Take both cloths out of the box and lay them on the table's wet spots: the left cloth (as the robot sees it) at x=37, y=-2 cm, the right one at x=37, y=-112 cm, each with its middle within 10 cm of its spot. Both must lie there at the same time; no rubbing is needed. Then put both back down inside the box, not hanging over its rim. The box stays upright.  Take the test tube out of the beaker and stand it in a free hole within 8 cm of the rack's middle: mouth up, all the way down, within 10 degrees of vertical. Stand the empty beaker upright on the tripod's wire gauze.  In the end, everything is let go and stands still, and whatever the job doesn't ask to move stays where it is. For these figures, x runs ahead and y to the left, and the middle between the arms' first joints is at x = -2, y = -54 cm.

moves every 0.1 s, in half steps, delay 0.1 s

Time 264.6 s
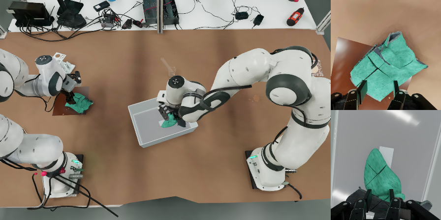C564 R517776376500600500450500587036e598631346 L370768402500600500532500405048e372616324

L499464496
L499478496
L500492498
hold
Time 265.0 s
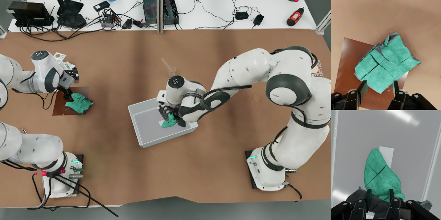C564 R517776376500600500450500587036e598631346 L370763402500600500532500405048e372614318

hold
hold
hold
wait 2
R500506500
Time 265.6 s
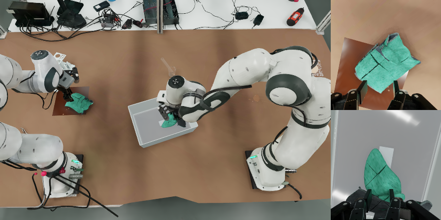C564 R517776376500600500450500587036e598632346 L370763402500600499532500405048e372614317

R500512500
R500516500
R500514500
R500512500
R500514500
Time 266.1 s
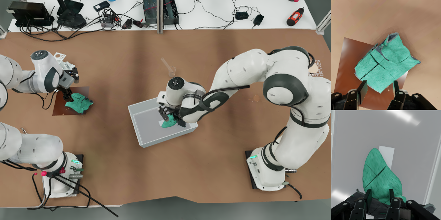C564 R517779376500600500450500587036e597633347 L370763401500600499532500405048e372614317

R500516500
R500500500
R500500500
hold
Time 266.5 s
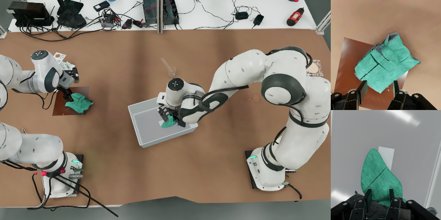C564 R516780376500600500450500587036e596633347 L370763401500600499532500405048e372614317

hold
R502502500500500500464
R502502500500500500464
R502502500500500500467
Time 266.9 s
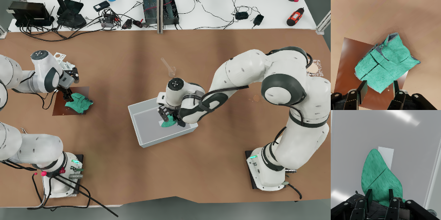C564 R516780376500600500450500587024e596633347 L370763401500600499532500405048e372614317

R502502500500500500477
R502502500500500500487
R500500498500500500491
R500500498500500500491
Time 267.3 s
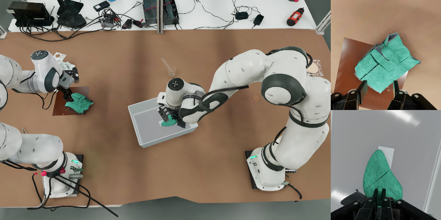C564 R517780376500600500450500587009e596633347 L370763401500600499532500405048e372614317

R500500500500500500491
hold
R500488500
R500478500
R500444500
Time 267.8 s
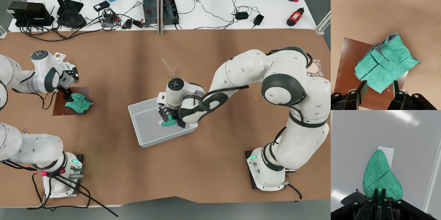C564 R516779376500600500450500587009e598632346 L370763401500600499532500405048e372614317

R502418500
R502386500
R504374497
R504366497
